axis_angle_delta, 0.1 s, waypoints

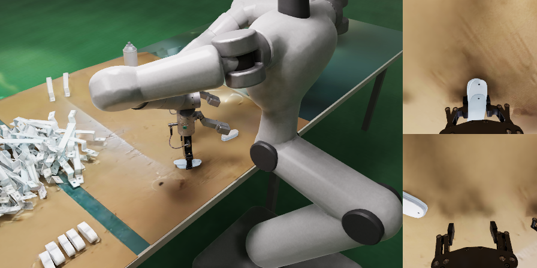R 357 81 41, 0 -1 -100, -79 62 0, 61. L 238 172 12, 0 0 -100, -82 58 0, 27. Camera -499 892 876, 55 -59 -58, -73 -68 0

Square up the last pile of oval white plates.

right position: 0.0 0.0 0.0; rotation: 0.01 0.37 -0.93 0.5; gripper: 6.2
left position: 0.0 0.0 0.0; rotation: 0.02 -0.02 -1.00 13.1; gripper: 1.6
